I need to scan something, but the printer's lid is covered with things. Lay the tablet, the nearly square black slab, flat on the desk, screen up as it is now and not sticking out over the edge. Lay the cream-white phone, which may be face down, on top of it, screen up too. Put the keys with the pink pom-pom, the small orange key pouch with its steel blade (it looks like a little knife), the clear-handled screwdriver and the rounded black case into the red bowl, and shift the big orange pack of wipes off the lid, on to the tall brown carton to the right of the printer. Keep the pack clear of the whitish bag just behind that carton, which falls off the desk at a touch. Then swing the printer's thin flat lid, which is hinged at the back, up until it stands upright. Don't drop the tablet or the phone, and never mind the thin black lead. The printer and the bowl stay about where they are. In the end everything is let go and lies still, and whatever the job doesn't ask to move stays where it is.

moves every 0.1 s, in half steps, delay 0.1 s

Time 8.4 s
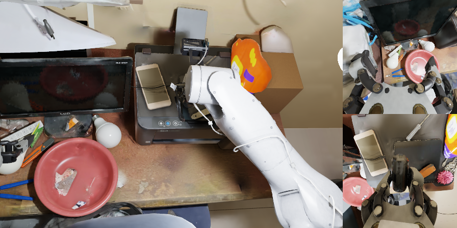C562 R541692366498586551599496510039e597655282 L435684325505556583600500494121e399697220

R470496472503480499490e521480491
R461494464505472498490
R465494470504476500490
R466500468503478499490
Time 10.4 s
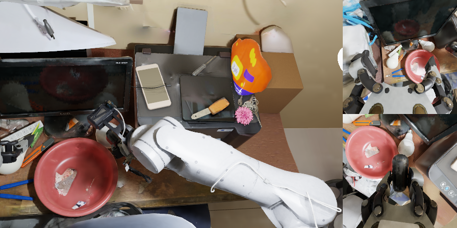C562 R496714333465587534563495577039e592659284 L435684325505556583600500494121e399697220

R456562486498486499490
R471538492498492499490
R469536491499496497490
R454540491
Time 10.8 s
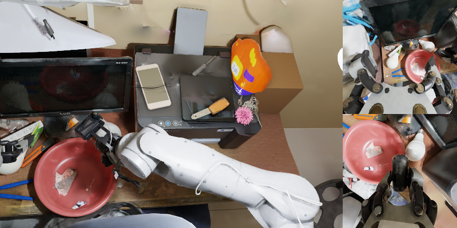C562 R489723331464588531559495581039e586664285 L435684325505556583600500494121e399697220

R444550483500496500490
R462530488
R469536491
R465546496
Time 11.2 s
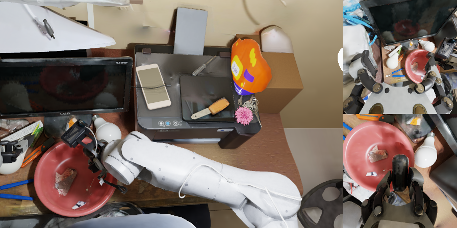C562 R481731329463588531558495582039e578668286 L435684325505556583600500494121e399697220

R462554488
R475532492e476526494
R491528496e488524493
R496530500
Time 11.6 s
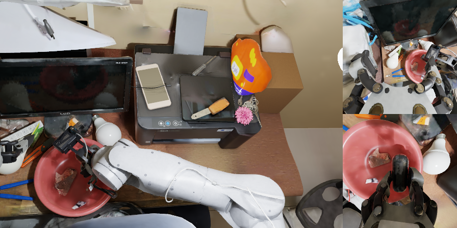C562 R476739327464588531557495582039e574672285 L435684325505556583600500494121e399697220

R496530500
R496526498
R498520499
R498516499
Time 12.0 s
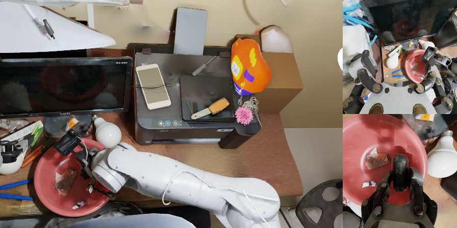C562 R476745327464588531557495582039e573675284 L435684325505556583600500494121e399697220

R497512501
R498512499
R498510499
R498510499
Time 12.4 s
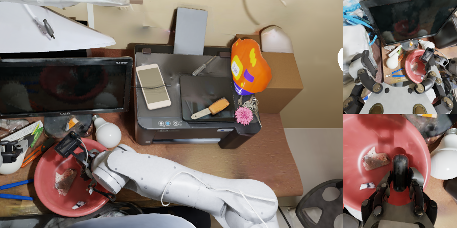C562 R476747327464588530558495582039e572676284 L435684325505556583600500494121e399697220

R497510501
R497506501
hold
hold
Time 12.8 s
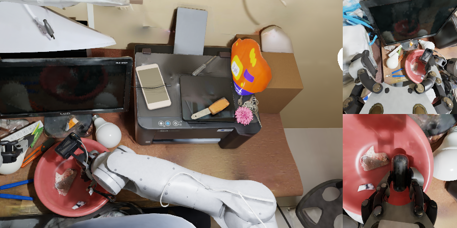C562 R476749327464588530558495582039e572677284 L435684325505556583600500494121e399697220

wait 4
R499498502500498500514
R499498502500500500513
R502500501500500500511
hold
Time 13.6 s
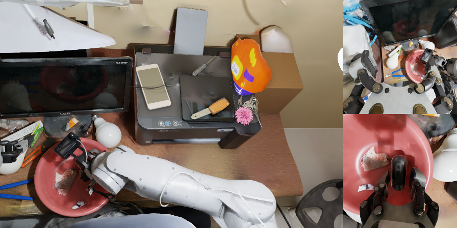C562 R476748327464588530557495582051e572677284 L435684325505556583600500494121e399697220

hold
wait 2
R514456497499502497500
R528412496499504497500
R543392516496514494500
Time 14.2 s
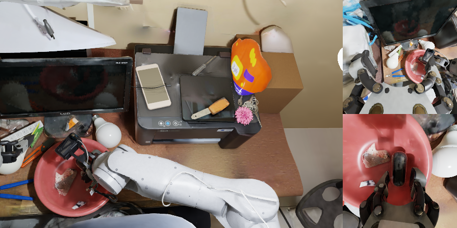C562 R478741326465589529557495582051e574673285 L435684325505556583600500494121e399697220

R563402526492524488500
R563406531490530487500
R558408527488532488500
R553408524487532490500
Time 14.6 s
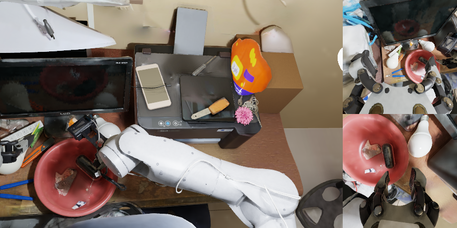C562 R492723329480595526572496569051e578662288 L435684325505556583600500494121e399697220

R549408523487534490500
R547412522487534490500
R545414521489534491500
R551424524490536493500e502412501
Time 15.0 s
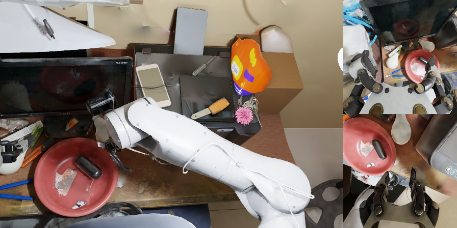C562 R502707333493598518586497550051e578650289 L435684325505556583600500494121e399697220

R557434529492536494500e507404494
R569450538494536493500
R571462538498534495500
R550478525497524497500
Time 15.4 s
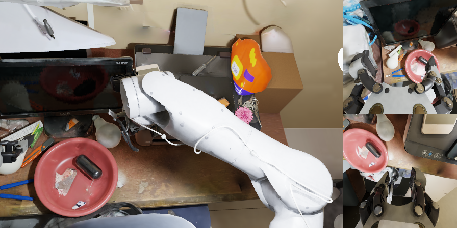C562 R514697338500599513596496528051e580636288 L435684325505556583600500494121e399697220

R550486525499524497500e512468492
R559492529498530499500
R558492531498526499500
R557494529498528499500
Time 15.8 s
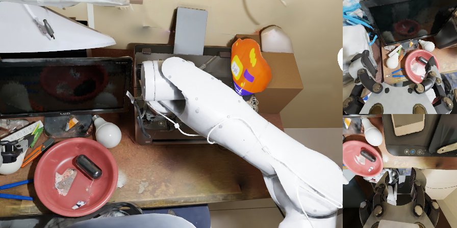C562 R524695343503599511599495512051e583632287 L435684325505556583600500494121e399697220

R561494530501532498500e515478491
R552496526501526498500e511474489
R556494528503526497500
R561496530505532498500
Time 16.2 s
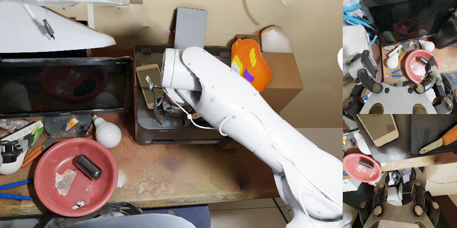C562 R535694348506599510600494492051e585629285 L435684325505556583600500494121e399697220

R547498522503524499500
R547498522504526500500
R556498528507534499500e487436484
R574494536509540493500
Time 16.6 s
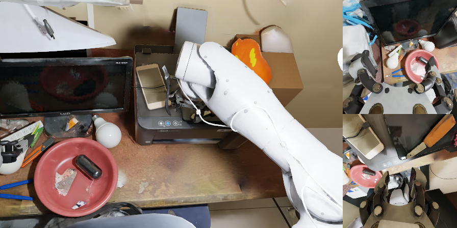C562 R544695353507599511596496472051e585624283 L435684325505556583600500494121e399697220

R579490540511540489500
R579488540514540488500
R568492533510536491500
R545492521506522492500
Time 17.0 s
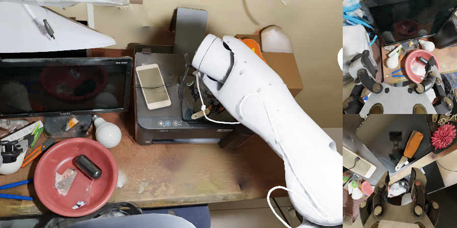C562 R558694360515598515584495446051e579614281 L435684325505556583600500494121e399697220

R536500517508520490500
R534506517511524489500
R532504511508518490500
R522506509509516489500
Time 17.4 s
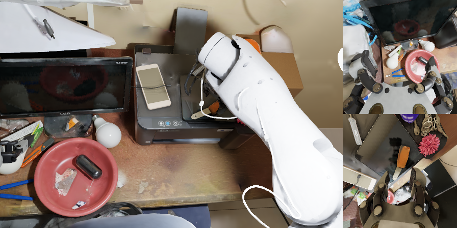C562 R564695363522596518575495434051e572611280 L435684325505556583600500494121e399697220

R518510508512518488500e451488497
R517512505511516485500
R512504503507508490500
R504508500503506493500
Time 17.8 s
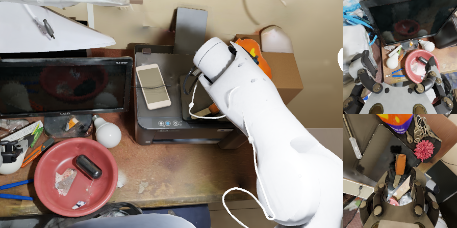C562 R567697365531592522567495426051e566609280 L435684325505556583600500494121e399697220

R504510500506510492500e459498500
R506512500506510492500e452500500
R507508503507508490500
R507508503507508490500
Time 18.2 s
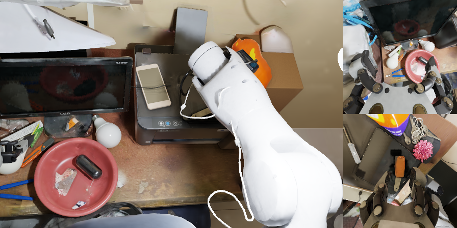C562 R569698366537590524561496421051e560609280 L435684325505556583600500494121e399697220

R503512499503506493500
R502508496e468504498
R501504498e473500497
hold
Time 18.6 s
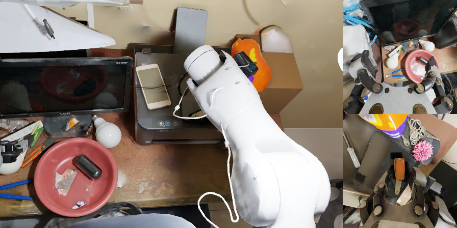C562 R569700365540588524559495419051e557610280 L435684325505556583600500494121e399697220

hold
hold
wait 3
R499514502500498500500
R499522502500496500500
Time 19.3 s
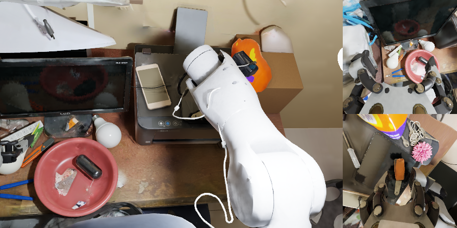C562 R569701366540588525560496420051e555610280 L435684325505556583600500494121e399697220

R500526500500496500500
R500522500498496499500e476510501
R500518500e471510501
R503510503502496496500
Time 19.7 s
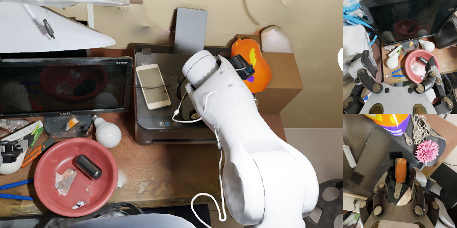C562 R569705366540588525562495422051e553612280 L435684325505556583600500494121e399697220

R501508503
R501510498
R501510498
R501512498e484508502
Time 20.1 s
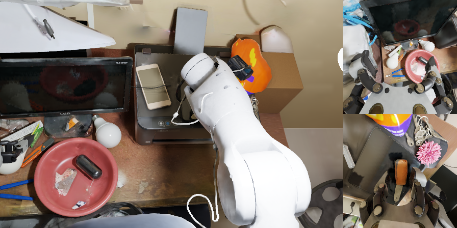C562 R569707366540588527563495422051e551613281 L435684325505556583600500494121e399697220

R501508498e483508499
R501502498498500499460
R500502500498500499460
R502500501500500500462
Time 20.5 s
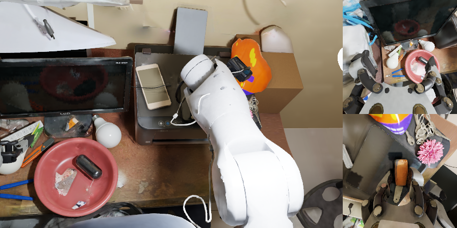C562 R569708366539588526563495422029e550614281 L435684325505556583600500494121e399697220

R501500498500502500472
R501502498500502500472
R501502498500500500472
hold
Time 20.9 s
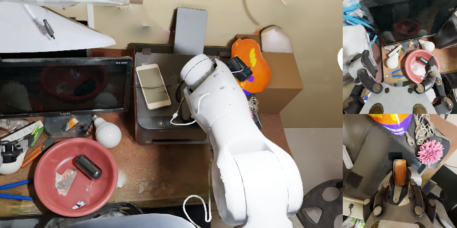C562 R569708366540588527563495422029e550613280 L435684325505556583600500494121e399697220

hold
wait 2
R498466495500488500490
R496432490498476499490
R475432487502470501490
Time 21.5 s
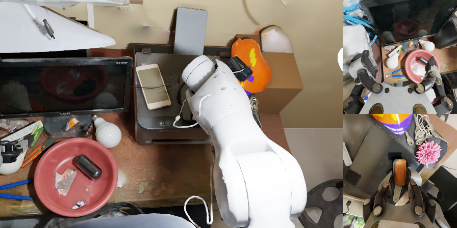C562 R569702365538588529569494428029e549609278 L435684325505556583600500494121e399697220

R456456481504468502490
R439480470500464500490
R436486471500462500490e511460468
R433492469500462500490e521464472
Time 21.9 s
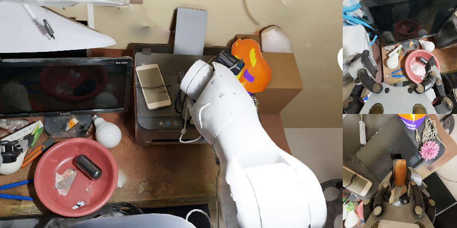C562 R559697360530588538586493449029e549599270 L435684325505556583600500494121e399697220

R432492471500464504490
R433492469501464503490
R434490470500462500490
R433492469500462500490e519478480
